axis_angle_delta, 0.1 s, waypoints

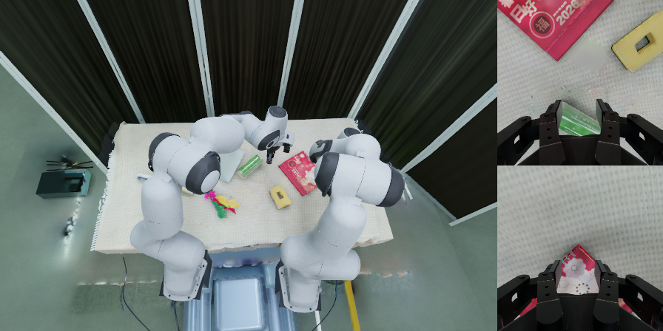R 473 -389 78, 0 0 -100, -99 12 0, 42. L 491 -87 148, 0 0 -100, -99 12 0, 42. Camera -190 -17 1230, 50 2 -87, 8 -100 2

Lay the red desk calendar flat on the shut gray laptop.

right position: 0.1 0.0 -0.3; rotation: 0.95 -0.30 0.03 0.1; gripper: 4.2
left position: 1.9 -2.9 -2.4; rotation: 0.66 0.25 0.70 0.6; gripper: 4.2
